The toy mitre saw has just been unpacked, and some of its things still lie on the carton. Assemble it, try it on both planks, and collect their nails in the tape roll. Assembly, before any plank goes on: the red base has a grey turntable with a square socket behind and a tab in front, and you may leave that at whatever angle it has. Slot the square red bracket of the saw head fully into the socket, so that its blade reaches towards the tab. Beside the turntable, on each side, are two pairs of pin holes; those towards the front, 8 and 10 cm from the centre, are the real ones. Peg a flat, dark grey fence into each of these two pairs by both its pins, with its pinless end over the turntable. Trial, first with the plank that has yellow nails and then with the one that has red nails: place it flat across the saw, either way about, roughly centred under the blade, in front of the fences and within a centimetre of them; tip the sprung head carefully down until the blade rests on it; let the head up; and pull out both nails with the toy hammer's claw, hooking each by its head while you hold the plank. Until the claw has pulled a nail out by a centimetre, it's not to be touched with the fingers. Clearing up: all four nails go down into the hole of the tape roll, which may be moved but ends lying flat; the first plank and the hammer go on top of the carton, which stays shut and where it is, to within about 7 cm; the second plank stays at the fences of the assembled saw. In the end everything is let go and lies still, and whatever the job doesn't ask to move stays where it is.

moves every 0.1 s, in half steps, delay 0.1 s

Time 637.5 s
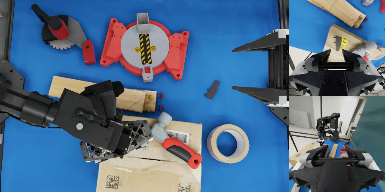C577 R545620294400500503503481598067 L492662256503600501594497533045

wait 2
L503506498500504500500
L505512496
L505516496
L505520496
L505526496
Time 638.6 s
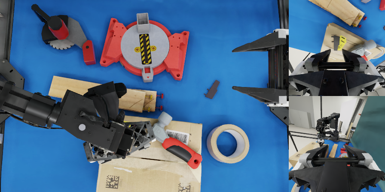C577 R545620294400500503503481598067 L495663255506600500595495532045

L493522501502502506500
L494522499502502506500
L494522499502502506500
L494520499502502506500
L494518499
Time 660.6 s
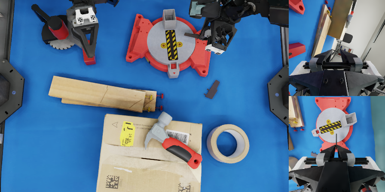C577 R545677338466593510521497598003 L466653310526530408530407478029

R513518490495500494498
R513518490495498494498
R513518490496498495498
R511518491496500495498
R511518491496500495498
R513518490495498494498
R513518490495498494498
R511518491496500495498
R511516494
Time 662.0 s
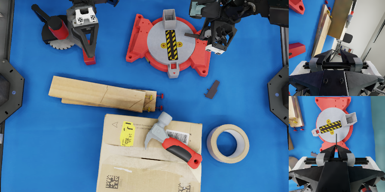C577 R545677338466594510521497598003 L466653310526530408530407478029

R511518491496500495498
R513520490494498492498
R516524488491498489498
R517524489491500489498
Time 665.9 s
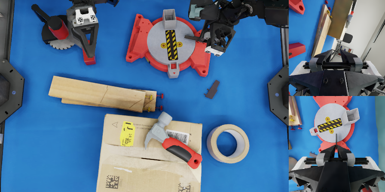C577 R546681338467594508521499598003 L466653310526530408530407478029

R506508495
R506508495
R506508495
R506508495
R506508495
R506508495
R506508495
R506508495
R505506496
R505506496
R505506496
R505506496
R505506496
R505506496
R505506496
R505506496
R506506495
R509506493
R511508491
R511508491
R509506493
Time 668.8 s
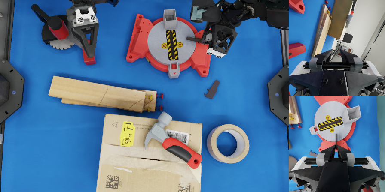C577 R548682336468595507521499598003 L466653310526530408530407478029

hold
R497498502
R497498502
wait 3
R497502500
R497508500
R500510497499500498498
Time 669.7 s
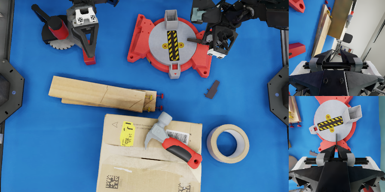C577 R548682337468595508521499598003 L466653310526530408530407478029

R505510496
R503506495
R503506495
R503506495
R503506495
R503506495
R502504496
R502502499
R499498498500500500498
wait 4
R499500498500500500516
R499500498500500500516
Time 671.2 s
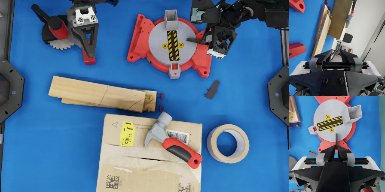C577 R548683337469595508520499598006 L466653310526530408530407478029

R500500500500500500512
hold
hold
hold
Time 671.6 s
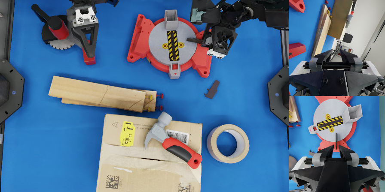C577 R548683337469595507520499598018 L466653310526530408530407478029

hold
R499494498
R502490499
R506478498
R507464499
R512452499
R513444500
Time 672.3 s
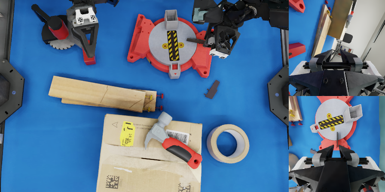C577 R550679335470595506519500598018 L466653310526530408530407478029

R513444500502498503500
R513448497503496500500
R513460487504486499500
R514470479506476495500
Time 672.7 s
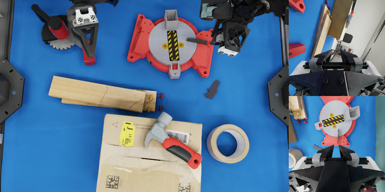C577 R553672333471595506516499599018 L466653310526530408530407478029

R517486469507466492500
R519498460505458491500
R520510454506456488518
R520518454506456488518
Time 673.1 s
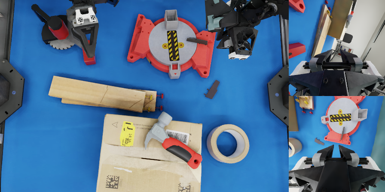C577 R556670328475597503493495600025 L466653310526530408530407478029

R517524454504456486511
R517526456503456488500
R517528456503456488500
R517530456503458488500
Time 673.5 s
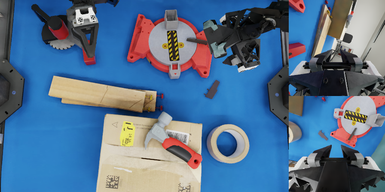C577 R558674320481598500465493594036 L466653310526530408530407478029

R515532458503456488500
R516536459503456485500
R513536462503456485500
R513538462502456486500
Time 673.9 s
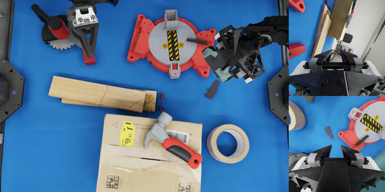C577 R560679313489599498441495581036 L466653310526530408530407478029

R507538467503458488500
R503536472503464488500
R501530479501470489500
R502526486499482493500
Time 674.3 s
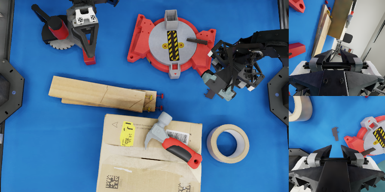C577 R561685308496600498424498565036 L466653310526530408530407478029

R499524493499490496500
R499522496500494497500
R501522494500494497500
R501520494500494497500
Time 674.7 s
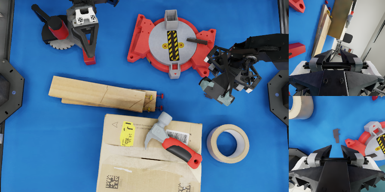C577 R560688308497600498422499562036 L466653310526530408530407478029

R502522496499494496500
R502516496
R503510495
R502506496
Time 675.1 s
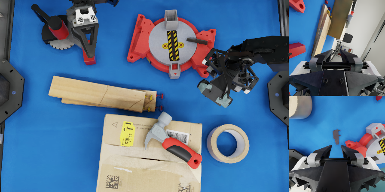C577 R559690308498600498421500561036 L466653310526530408530407478029

R503504495
R505504496
R503504495
R502504496
R502504496
R505504496
R503502498
R502502496
R503504495
R502502496
R503502498
R505504496
R503504495
R499508496500494500496
R495512494500488500500
R497518492500488500500
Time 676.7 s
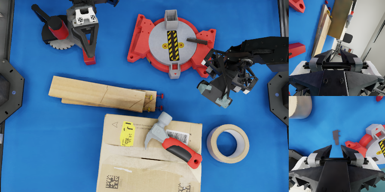C577 R559691307498600498419499558033 L466653310526530408530407478029

R498520494500492500500
R499520496
R502520496
R503520495
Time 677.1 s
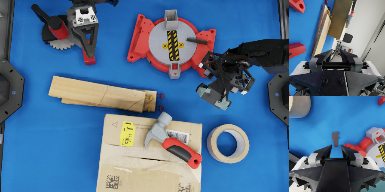C577 R557694307497600499417498556033 L466653310526530408530407478029

R503520495
R503516495
R503510495
R505506496
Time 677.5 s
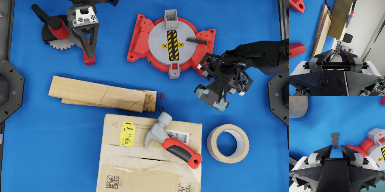C577 R557696307497600499417498556033 L466653310526530408530407478029

R505504496
R505504496
R505504496
R503504498
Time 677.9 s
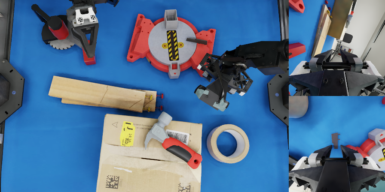C577 R557696307497600498417499556033 L466653310526530408530407478029

hold
hold
hold
R502500499499498498468
R502500499499498498468
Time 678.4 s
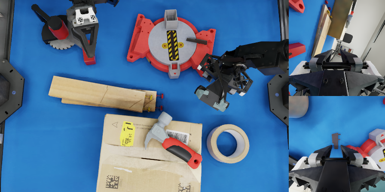C577 R557696307497600498417499555019 L466653310526530408530407478029

R502500499500500500482
R502500499500500500484
R503500500500500500484
R502500499499500498484
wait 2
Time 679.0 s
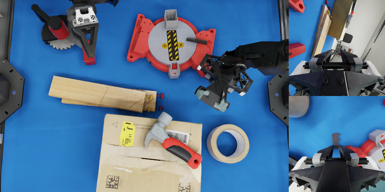C577 R557696307497600498416499554017 L466653310526530408530407478029

hold
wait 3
R502478499 L516494495515506496500
R503456498499504498490 L529486488529510492500
R498448494492512499490 L539478482540516489500
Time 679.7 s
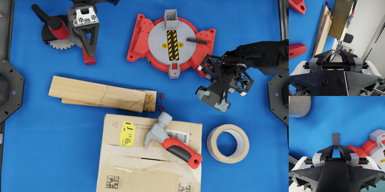C577 R559694306500600497416501554017 L467653310525536410529409472029

R492448493483522498490 L544474478543518487500
R487452493475528497490 L545474483543518487500
R483452495470532498490 L543474484543516487500
R478454497470532498490 L544472485543516487508
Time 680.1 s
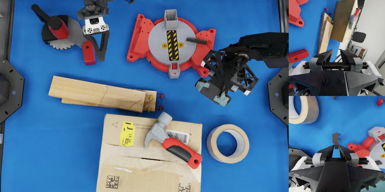C577 R559688303502599484425512564017 L474651306518556419519417447029

R476454499469534496490 L546472487543516487508
R474458503469532496490 L544472485543518487500
R474460505468532495490 L545470483543518484500
R472462507468532495490 L546468484543516484500
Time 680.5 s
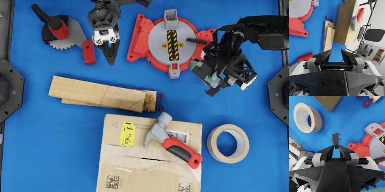C577 R556681302501594465439528574017 L480650303513573433508432427036

R472462507468532495490 L547468486543516484500
R471462508466532496490 L547468486542516482500
R471460508468532498490 L549466487542516482500
R471458508466534496490 L550464486544516481500
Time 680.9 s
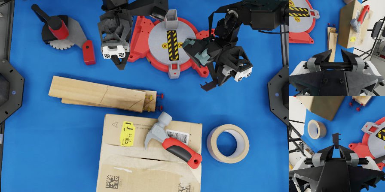C577 R553676302497585447454546576017 L487648301512586451495451413036

R469458506468534495490 L549464487544516481500
R471458508468532495490 L549464487544516481500
R469458509466532496490 L550462489544514481500
R470458511466532496490 L551464488542514482500
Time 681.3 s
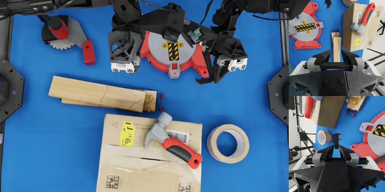C577 R549671302490574433471562573017 L493646298515595472482475405036

R471458512466532496490 L553464489542514482500
R471458512468530498490 L556472494542516482500
R471456512468530498490 L562474497542516482500
R469456512468532498490 L568478505542516482500
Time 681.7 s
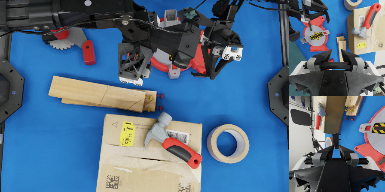C577 R546666302480560423487577563017 L501644297521598494471500404036

R467456510466532499490 L574480510541516481500
R465456507468530498490 L574486516538514483500
R464456506466530496490 L572488520533512484500
R474466505479520499490 L548488513521508488500
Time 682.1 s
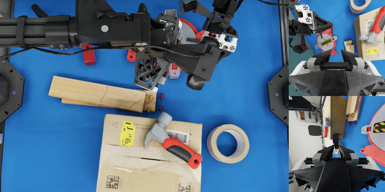C577 R541660301468545417501588547017 L512644300528595512463523410036

R472470507479518499490 L537496512514506489500
R470472503476520496490 L534504511511504491500
R475478504483516498490 L529502508508504491500
R487494506491508502490 L522504506505502493500
